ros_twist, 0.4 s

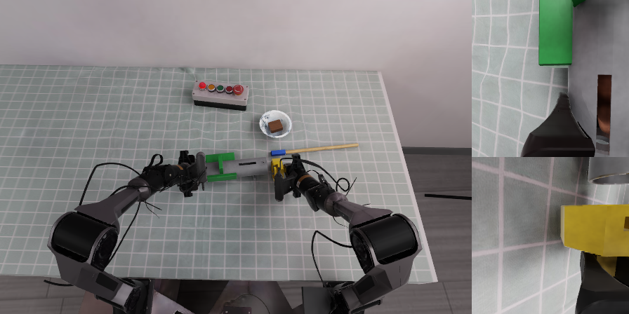R 378 -164 38, 66 22 -72, 71 10 69, 18. L 359 138 42, 40 -29 -87, -92 -12 -38, 58. Camera 7 4 917, 42 0 -91, 2 -100 0

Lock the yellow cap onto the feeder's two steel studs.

right_twist: {linear: {x: -0.001, y: 0.003, z: -0.001}, angular: {x: 0.01, y: 0.01, z: 0.02}}
right_gripper: {position: 0.000}
left_twist: {linear: {x: 0.000, y: 0.000, z: 0.000}, angular: {x: 0.00, y: 0.00, z: 0.00}}
left_gripper: {position: 0.044}
